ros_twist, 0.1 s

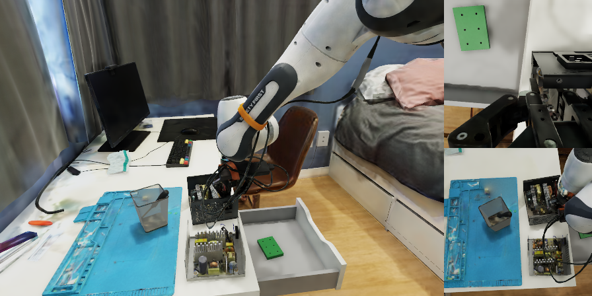R 608 141 43, 0 0 -100, 23 97 0, 15. Camera -1 456 535, 83 -38 -40, -43 -90 -2

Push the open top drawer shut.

twist: {linear: {x: -0.027, y: -0.057, z: 0.166}, angular: {x: 0.30, y: -0.12, z: -0.05}}
gripper: {position: 0.000}
